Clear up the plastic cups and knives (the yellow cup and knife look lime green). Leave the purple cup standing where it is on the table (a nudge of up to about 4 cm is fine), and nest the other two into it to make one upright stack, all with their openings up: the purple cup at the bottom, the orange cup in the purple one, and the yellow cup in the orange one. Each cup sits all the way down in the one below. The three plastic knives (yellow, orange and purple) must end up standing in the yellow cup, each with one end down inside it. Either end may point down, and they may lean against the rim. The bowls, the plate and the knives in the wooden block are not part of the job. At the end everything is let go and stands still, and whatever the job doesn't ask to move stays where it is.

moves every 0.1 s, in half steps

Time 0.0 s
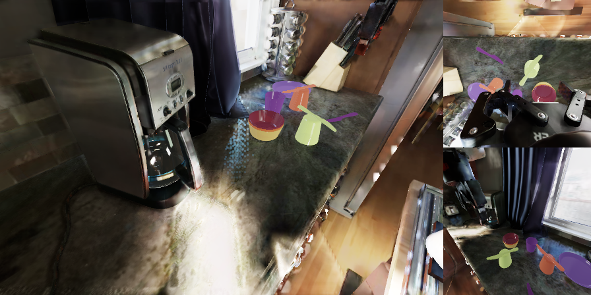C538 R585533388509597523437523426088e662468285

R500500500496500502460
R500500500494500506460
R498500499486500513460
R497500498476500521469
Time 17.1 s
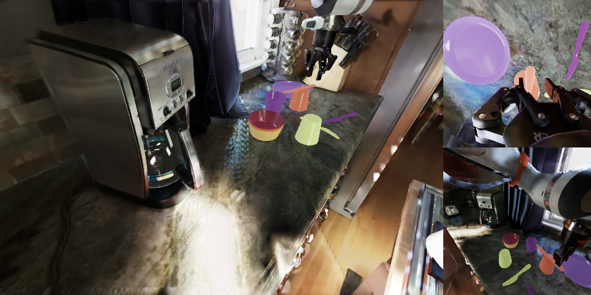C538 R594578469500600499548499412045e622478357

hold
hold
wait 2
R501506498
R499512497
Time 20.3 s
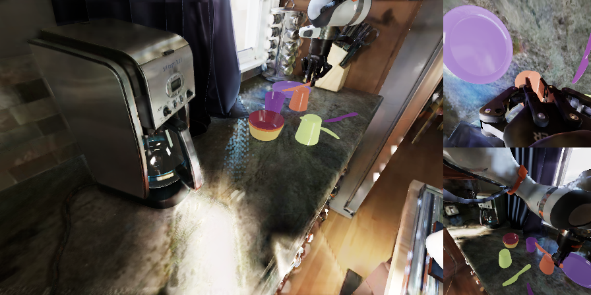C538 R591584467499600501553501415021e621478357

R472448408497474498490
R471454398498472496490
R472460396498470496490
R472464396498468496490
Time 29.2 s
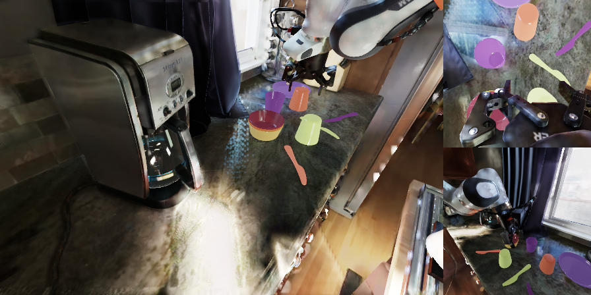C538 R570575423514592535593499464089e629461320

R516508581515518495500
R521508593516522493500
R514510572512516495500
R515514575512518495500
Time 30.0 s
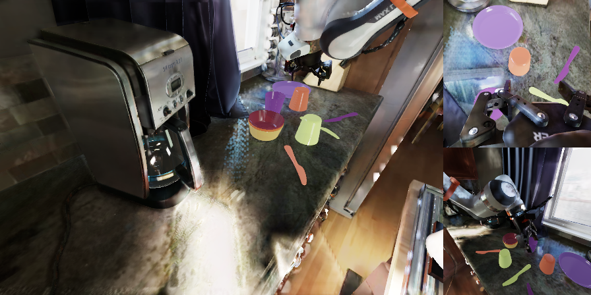C538 R578574443528585545585500447089e624465331

R514524577511518493500
R515524578512518491500
R511524570510516494500
R505528560507512495500
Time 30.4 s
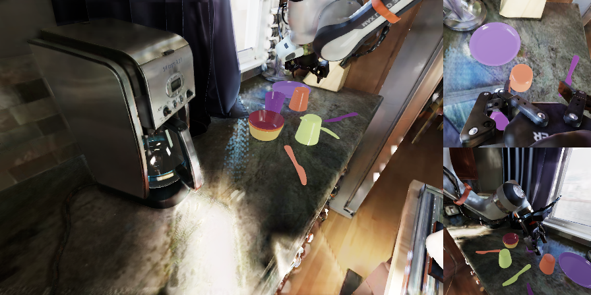C538 R582575454537580548579500439089e621468339

R501530551506510494500
R500528541505508496500
R496528535505508496500
R493524524
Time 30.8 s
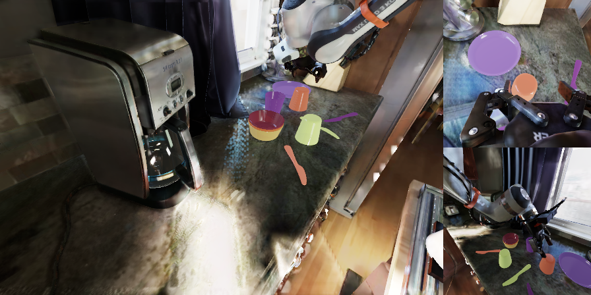C538 R584577460542577548576500435089e619471344

R491528516
R490530510
R492534507
R493532505
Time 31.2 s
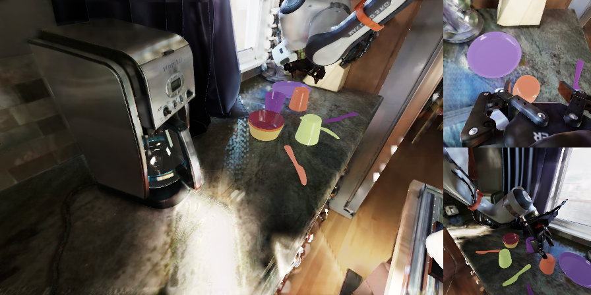C538 R584578462543576548575500434089e618472345

R491532504
R489530503
R487526502
R487524502
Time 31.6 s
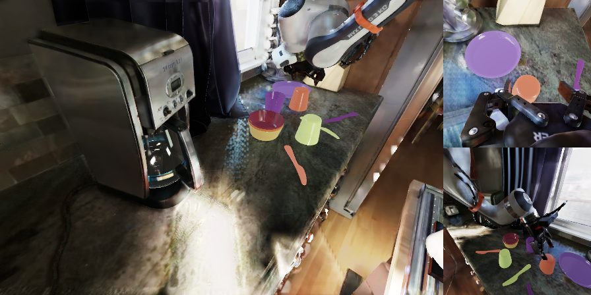C538 R584580462544576548574499433089e617472346

R486520504
R487520502
R487518502
R489516503
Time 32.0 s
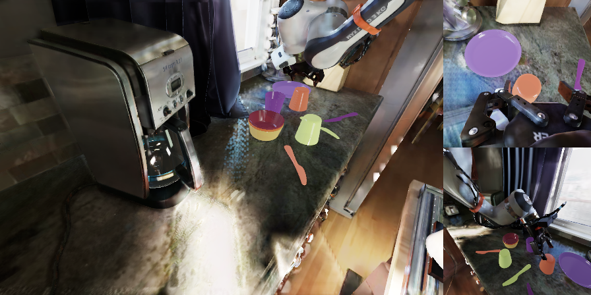C538 R584581462544576548575499433089e617473347

R491514504
R491512504
R492512502
R490512501
R490512501
R492510502
R492510502
R494510503
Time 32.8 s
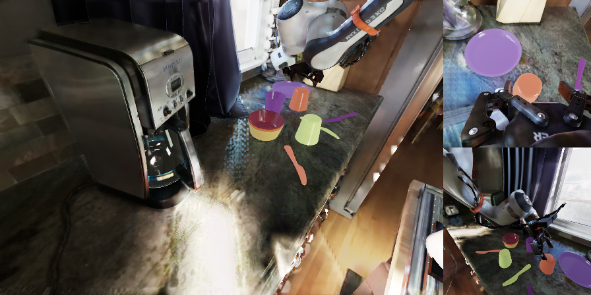C538 R584582462543576548575499434089e617473347

R494508503
R495506501
R496504502
hold
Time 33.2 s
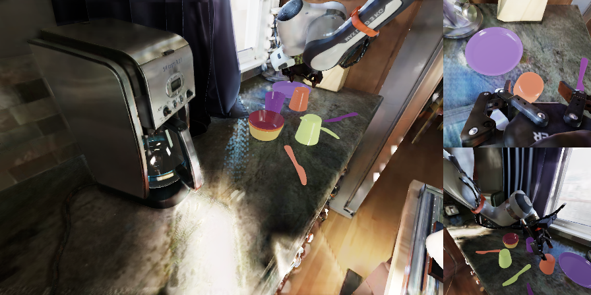C538 R583583462543577548575499434089e616473348

hold
hold
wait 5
R501506498
R502512501
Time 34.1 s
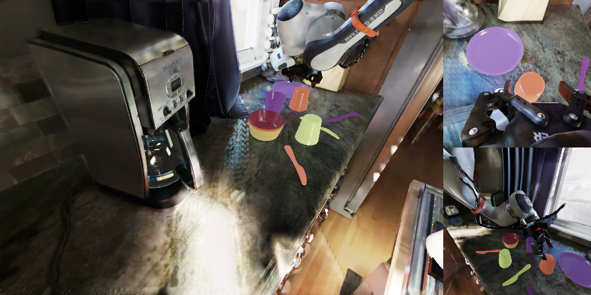C538 R583583462542577548575500434089e616474348

R505526503
R508540507
R509552508
R509556508
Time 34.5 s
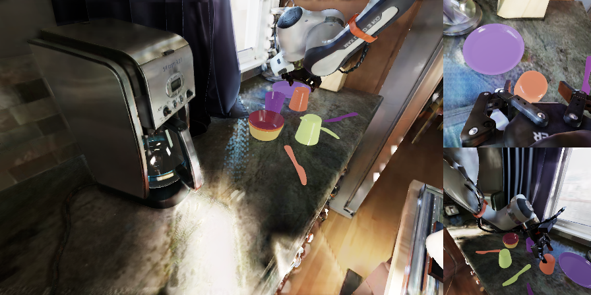C538 R584588463542577548575500434089e615475350

R508546507
R505538507
R504530509
R502524508
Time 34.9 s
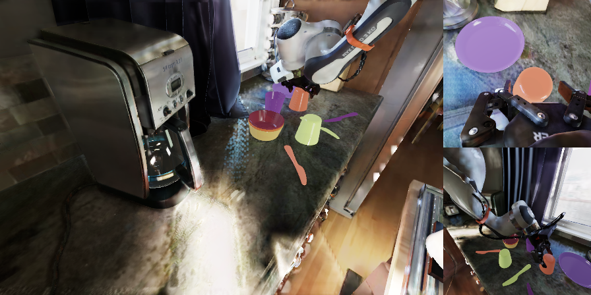C538 R585595464542577548575499434089e614478353

R502520508
R503518506
R501514505
R501512505
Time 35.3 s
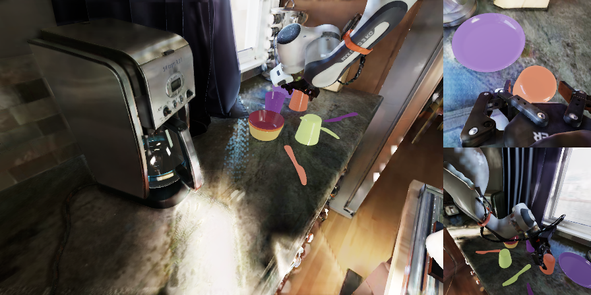C538 R585598464542577548575499434089e613479355

R501510505
R500508504
R501508503
R501506503
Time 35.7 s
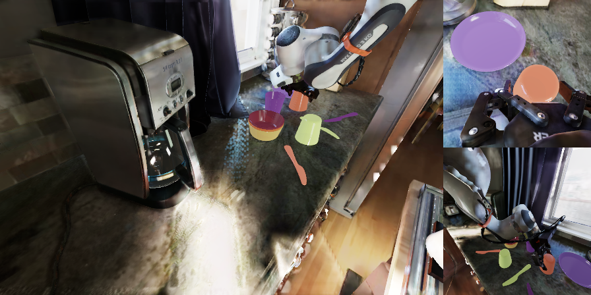C538 R585599465542577548575499434089e613479355

R501504503
R501502503500502500460
R501500503500502500460
R501500503500502500460
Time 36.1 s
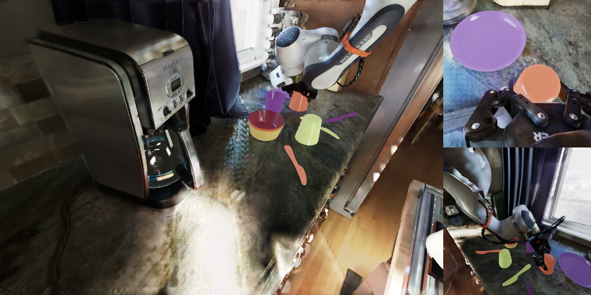C538 R585599465542577548575500434072e613480356

R502500501500502500460
R503500499500502500460
R503500499500502500460
R503500499500500500460
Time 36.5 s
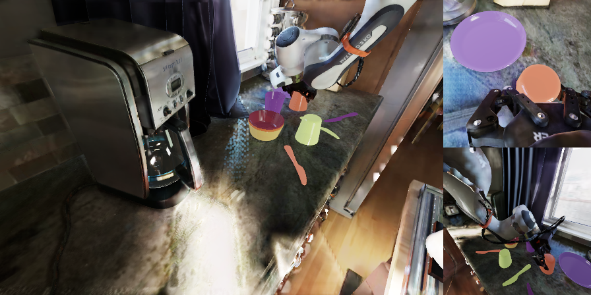C538 R585599465542577548575500434068e613480356

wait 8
R501492498
R501482498
R502472497495506504490
R502462497492510507490
R504462493482518515490
R507464488474524522490
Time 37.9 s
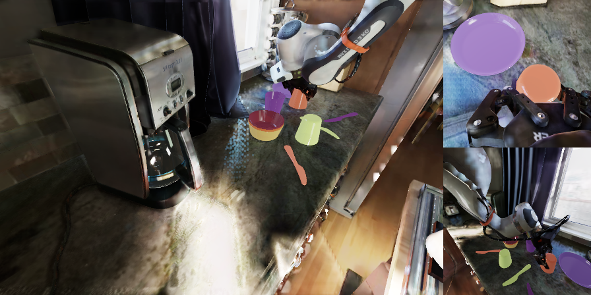C538 R585597466540581543571502430068e614479356

R512472484469530526490
R514478480468530528490
R510484478469530531490
R508488474468530532490
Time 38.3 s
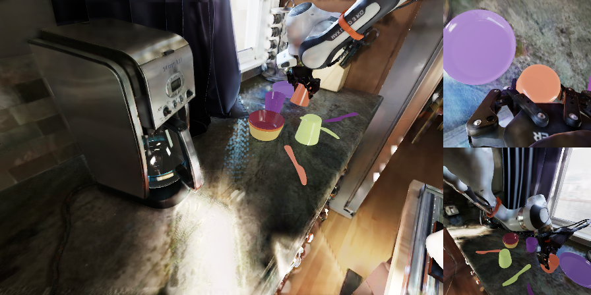C538 R588595465532591526558503418068e618479357

R506490473470530533490
R504490472470530536490
R501492473472528537490
R500492472474528538490
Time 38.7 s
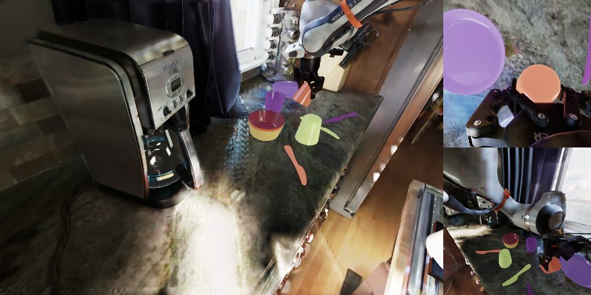C538 R590596464517598511542503409068e623479359

R500492472475528541490
R498492471476528542490
R496492470480526544490
R496492470481526545490
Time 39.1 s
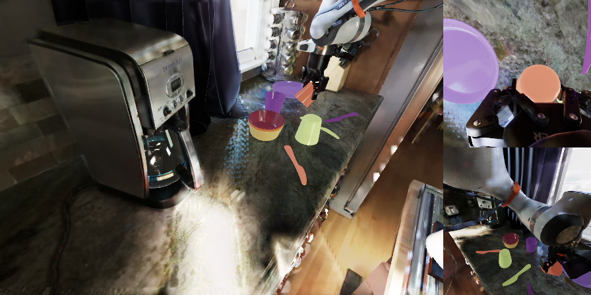C538 R592596463497600501524502403068e628479360

R495494469484526544490
R495494469488526546490
R493494468492526546490
R494492471497526546490
